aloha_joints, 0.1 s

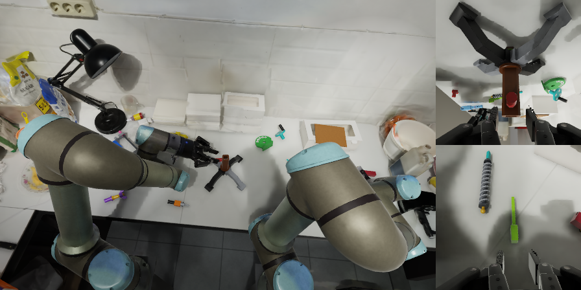R joints 22 -85 130 -131 -66 77, 370 -534 67, 35 22 -91, 57 -82 2, 34. L joints 66 -67 130 -194 -140 43, 454 -12 149, 8 -87 -49, 100 9 0, 38. Camera -96 -38 1053, 56 2 -83, 6 -100 2
[1.156, -1.171, 2.271, -3.382, -2.444, 0.745, 0.43, 0.389, -1.487, 2.274, -2.279, -1.157, 1.340, 0.39]

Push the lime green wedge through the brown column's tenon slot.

[1.156, -1.171, 2.271, -3.382, -2.444, 0.745, 0.43, 0.414, -1.466, 2.277, -2.313, -1.155, 1.367, 0.32]
